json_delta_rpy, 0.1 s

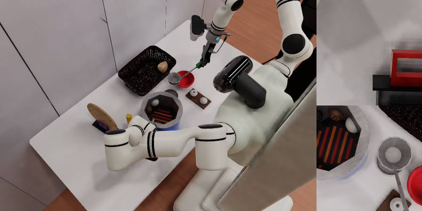R 290 -159 301, 13 11 -99, 64 -77 0, 18. L 280 157 46, 14 -32 -94, 90 43 -2, 52. Camera -96 540 1202, 36 -39 -85, -74 -68 0

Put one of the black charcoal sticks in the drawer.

{"right": {"grip": 0.00}, "left": {"position": {"x": 0.5, "y": 1.0, "z": 1.1}, "grip": 0.85}}
